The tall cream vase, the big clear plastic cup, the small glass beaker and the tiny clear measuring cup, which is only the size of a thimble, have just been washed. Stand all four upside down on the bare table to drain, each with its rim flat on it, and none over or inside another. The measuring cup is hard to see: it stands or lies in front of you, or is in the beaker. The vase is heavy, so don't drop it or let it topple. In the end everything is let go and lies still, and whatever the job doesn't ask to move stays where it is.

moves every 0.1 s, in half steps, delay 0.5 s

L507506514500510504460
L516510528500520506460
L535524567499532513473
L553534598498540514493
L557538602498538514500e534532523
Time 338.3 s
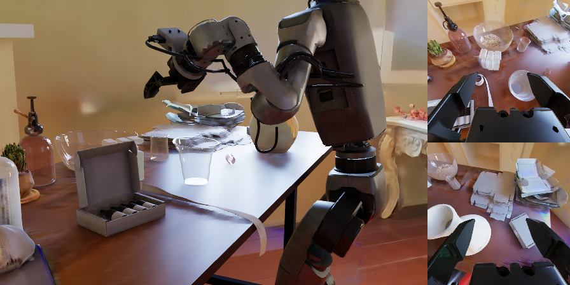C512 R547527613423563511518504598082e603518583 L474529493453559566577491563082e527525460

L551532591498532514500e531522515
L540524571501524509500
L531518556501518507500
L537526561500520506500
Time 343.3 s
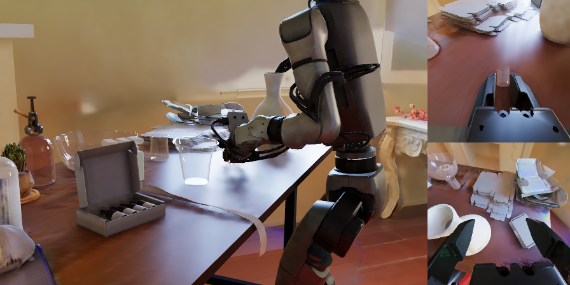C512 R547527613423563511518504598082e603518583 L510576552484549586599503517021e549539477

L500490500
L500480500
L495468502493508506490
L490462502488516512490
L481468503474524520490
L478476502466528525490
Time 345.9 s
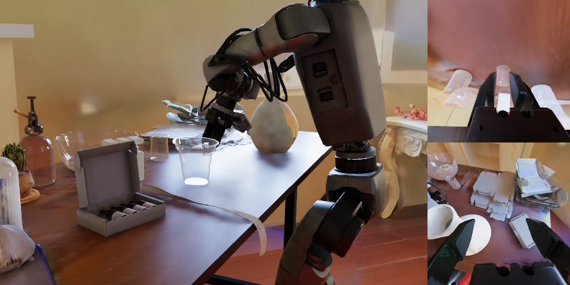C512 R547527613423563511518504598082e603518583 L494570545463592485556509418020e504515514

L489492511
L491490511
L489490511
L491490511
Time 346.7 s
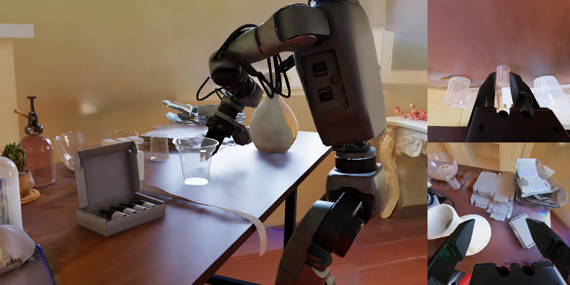C512 R547527613423563511518504598082e603518583 L492573543455585472549497413020e507513520

hold
hold
hold
L500504500
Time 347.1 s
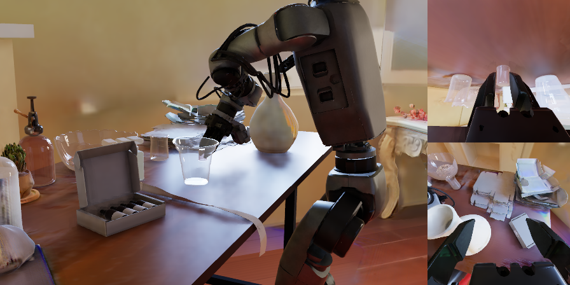C512 R547527613423563511518504598082e603518583 L491572544455585472549498413020e507513520

L500508500
L501508498
L501510498
L501510498e503492508
L501512498e504492510
L503512493
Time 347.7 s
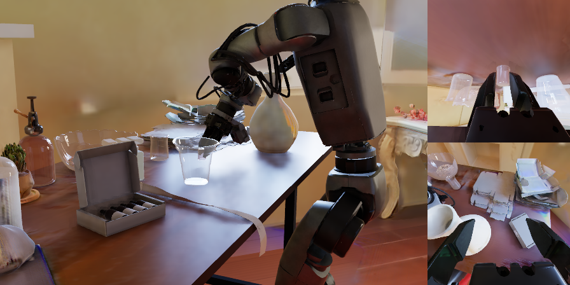C512 R547527613423563511518504598082e603518583 L491572545454585473550499413020e507513520

L499512491
L498510495
L500512494
L500512496
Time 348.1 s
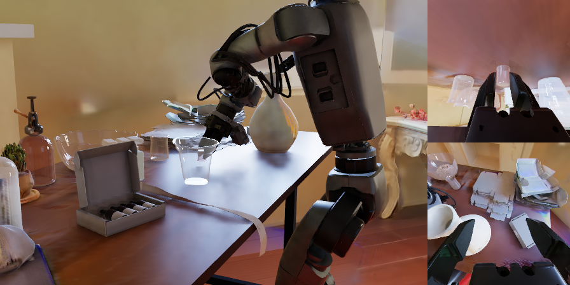C512 R547527613423563511518504598082e603518583 L491573546454585474549500413020e507513521

L500512496
L500512496
L500500500500500500490
L500500500
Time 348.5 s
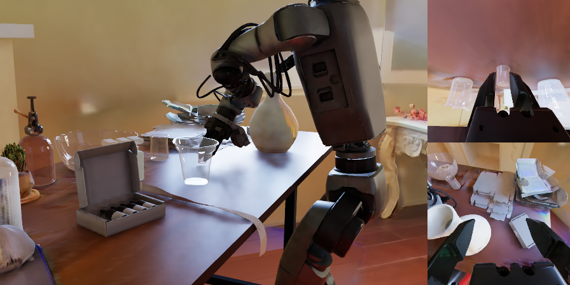C512 R547527613423563511518504598082e603518583 L491575545454585474550500413020e508513522

hold
hold
hold
L501502498500500500522
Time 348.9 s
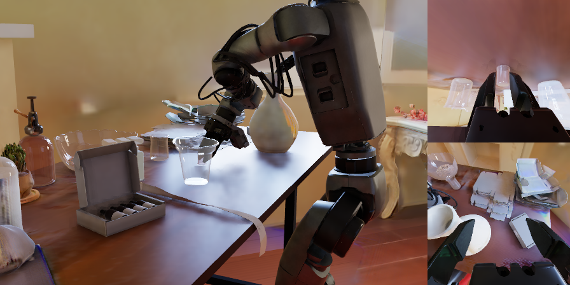C512 R547527613423563511518504598082e603518583 L490575545454585473550500414020e509514522

L501502498500500500522
L501502498500500500515
hold
hold
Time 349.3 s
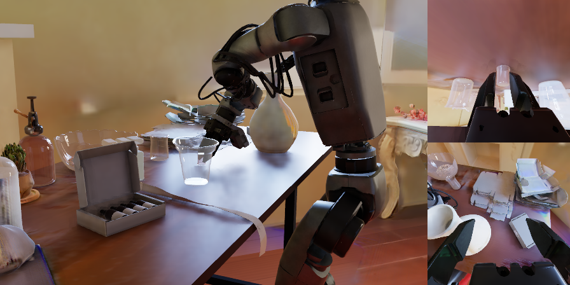C512 R547527613423563511518504598082e603518583 L491575546454585474550500413020e509513522

hold
hold
L504490502
L507482503
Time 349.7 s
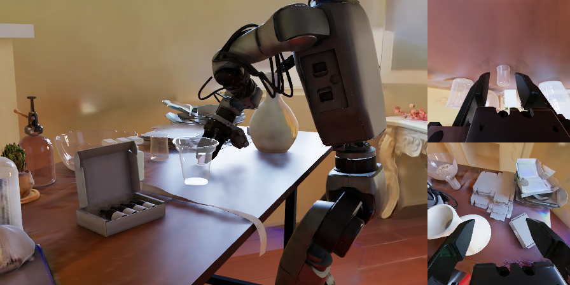C512 R547527613423563511518504598082e603518583 L491575546454585474550500413041e509513522

L510462506
L514448508
L516436509
L517432505e495434522
L514442502e500438520
L515458495
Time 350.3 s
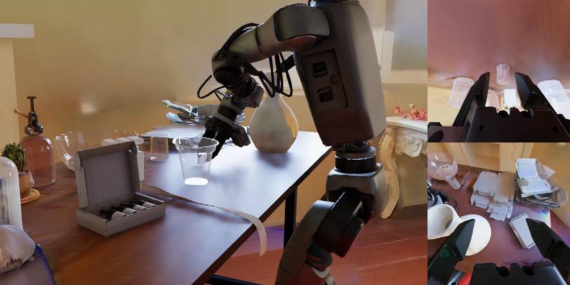C512 R547527613423563511518504598082e603518583 L492574546454585474550501413041e508512523

L513482495
L505492498
L502496501
L501496503
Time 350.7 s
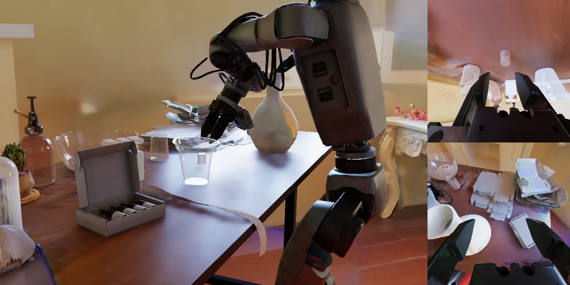C512 R547527613423563511518504598082e603518583 L494560549453584475549502413041e507503525

L499496502
L499496502
hold
hold
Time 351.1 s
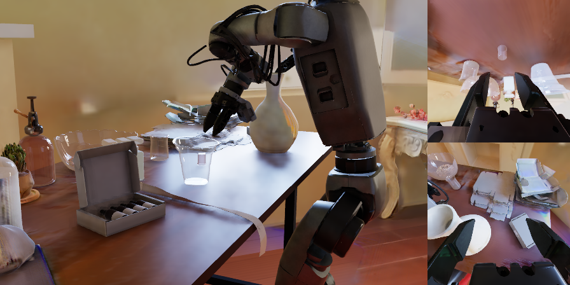C512 R547527613423563511518504598082e603518583 L495559548454585474550501413041e507499527

hold
hold
hold
R498500504 L497500501506496492531
R495498507 L493502501512492486531
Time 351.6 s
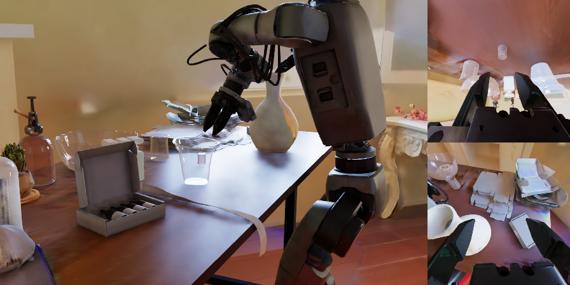C512 R547527613423563511518504598082e603518583 L495558548454585474550501413041e507499526

R491496511 L478504500525484471518
R489494517 L467504501532478464500
R488496519 L455502505538470460500e454504422
R490496518 L455498514541468459500
R490496518e502484512 L452498512540460460500
R491494516e502482512 L452496510541454465500
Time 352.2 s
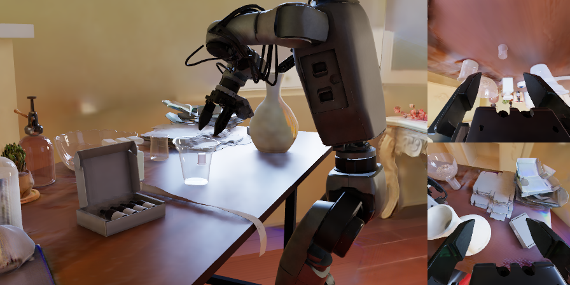C512 R546527614423563511518505598082e602518584 L494558547460588476554501416070e504499523

R487494510 L454494511540450471500
R489496511 L454492511539446475500
R489494511 L459490511539444479500
R489494511 L461490510537442483500
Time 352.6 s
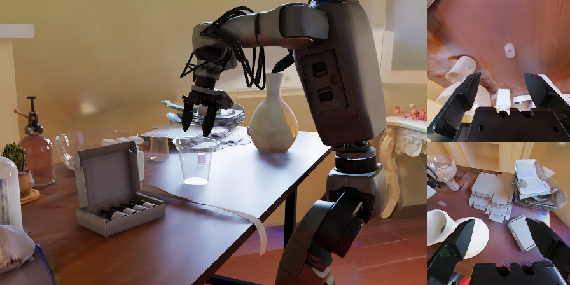C512 R545526617423563511518504598082e601517585 L486560546485598490570503429071e497500511

R489492511 L466490508538440488500
R491492511 L470490509537440489500
R491492511 L473488508539438495500
R490494513 L478484510540440497500
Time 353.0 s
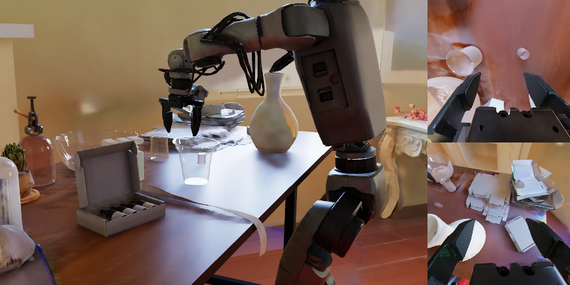C512 R544526619424564512519504598082e601515587 L478560547502600510589503454071e496503503

R490494513 L483482510540440502500
R490492513 L482480512542440504500
R490492513 L487482516542444509500
R490492513 L484480513541446511500
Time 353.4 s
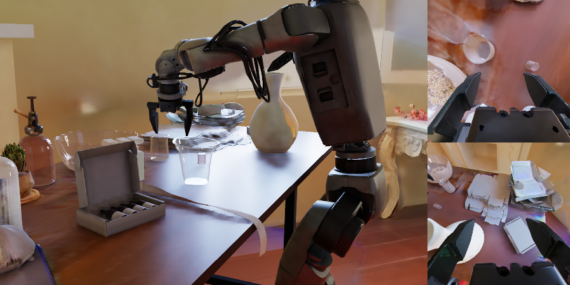C512 R542526621424564511518505598082e599514588 L473560548501594534600501494071e497510497

R490492513 L485482511536452513500
R490492513 L483484510533458514500
R490492513 L484492508523470512500
R493492512 L483496510515480511500
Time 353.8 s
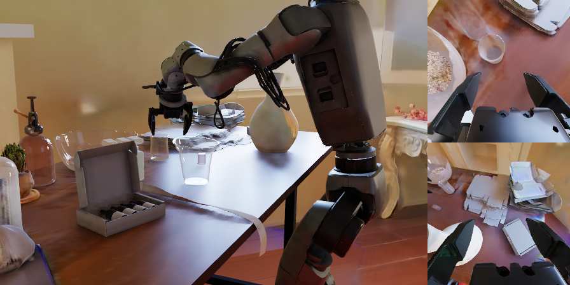C512 R541525623424564511518505598082e598513589 L472561549488586549597500525071e501519494

R494492508 L489498506506490507500
R496492505 L498502504
R497492503 L501504498
R497492503 L504504502
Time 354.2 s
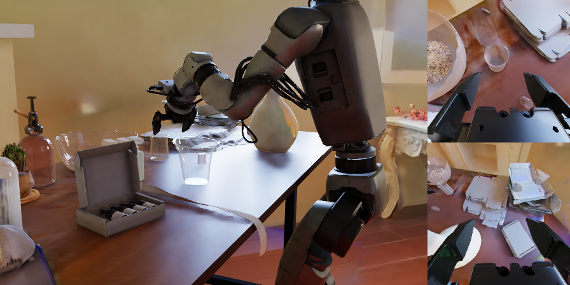C512 R539525625424564510518505598082e597512590 L470560552468573561586495551071e510530494

R497490503 L504502500
R497490503 L504502502
R497494501
hold
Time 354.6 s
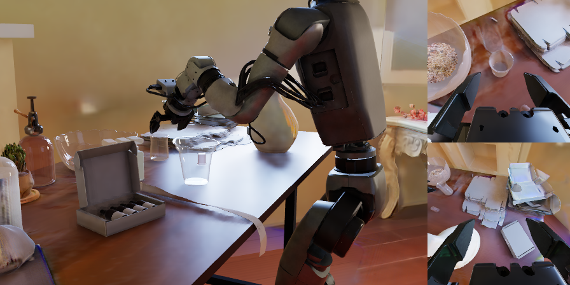C512 R539525625424564510518505598082e596512591 L468559553463570561583496555071e512532495

hold
hold
hold
hold
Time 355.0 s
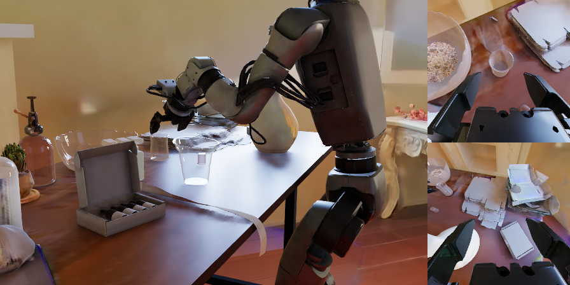C512 R539524626424564511518505598082e596511591 L469560553463570561583496555071e512532495

hold
L494504504
L488508508
L482520516
L481524520
L483524519
L487520516
